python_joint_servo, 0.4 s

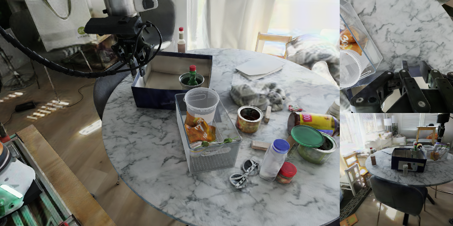R joints -6 -11 -5 -138 -8 128 -28, 453 -113 242, -3 -10 -99, -37 93 -9, 28. Camera 133 -579 569, 51 53 -68, 69 -73 -6
arm.servo_j([-0.110, -0.193, -0.091, -2.415, -0.148, 2.241, -0.493])
arm.gripper.move(0.028)

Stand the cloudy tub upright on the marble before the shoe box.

arm.servo_j([-0.136, -0.028, -0.164, -2.283, -0.102, 2.314, -0.798])
